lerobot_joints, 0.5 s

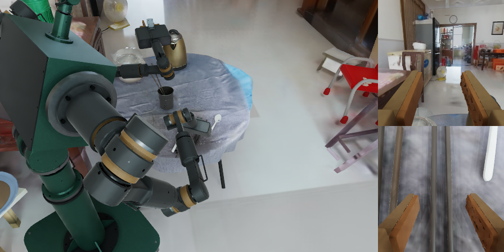R joints 153 -93 26 78 10 -69 -143, 488 -77 27, 47 27 -84, 48 -88 -1, 36. L joints -145 -110 139 -69 102 116 -71, 527 326 412, 37 90 21, 92 -38 0, 29. Camera -140 -733 926, 48 55 -69, 75 -66 0
{"right_j1.pos": 152.5, "right_j2.pos": -93.2, "right_j3.pos": 26.3, "right_j4.pos": 77.6, "right_j5.pos": 10.3, "right_j6.pos": -69.0, "right_j7.pos": -142.7, "right_grip.pos": 50, "left_j1.pos": -144.8, "left_j2.pos": -110.2, "left_j3.pos": 138.5, "left_j4.pos": -69.3, "left_j5.pos": 102.0, "left_j6.pos": 116.1, "left_j7.pos": -71.3, "left_grip.pos": 40}

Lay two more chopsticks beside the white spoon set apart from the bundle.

{"right_j1.pos": 150.9, "right_j2.pos": -94.4, "right_j3.pos": 28.4, "right_j4.pos": 76.3, "right_j5.pos": 8.4, "right_j6.pos": -68.3, "right_j7.pos": -144.8, "right_grip.pos": 50, "left_j1.pos": -144.8, "left_j2.pos": -110.2, "left_j3.pos": 138.5, "left_j4.pos": -69.3, "left_j5.pos": 102.0, "left_j6.pos": 116.1, "left_j7.pos": -71.3, "left_grip.pos": 40}
